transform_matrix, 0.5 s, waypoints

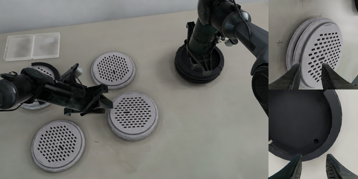R 433 -278 101, 11 -3 -99, -99 -4 -11, 35. L 337 3 71, 0 -69 -72, -5 -72 69, 30. Camera 7 -28 709, 50 -8 -86, -16 -99 0
right matrix: 0.033 -0.993 0.113 0.433 -0.999 -0.036 -0.028 -0.278 0.032 -0.112 -0.993 0.101; gripper: 0.035
left matrix: 0.999 -0.046 0.003 0.337 -0.031 -0.721 -0.692 0.003 0.034 0.691 -0.722 0.071; gripper: 0.030

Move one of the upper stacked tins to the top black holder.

right matrix: -0.105 -0.993 0.047 0.411 -0.994 0.104 -0.010 -0.308 0.005 -0.047 -0.999 0.100
left matrix: 0.996 -0.072 -0.052 0.335 -0.088 -0.716 -0.693 0.016 0.013 0.695 -0.719 0.067; gripper: 0.029
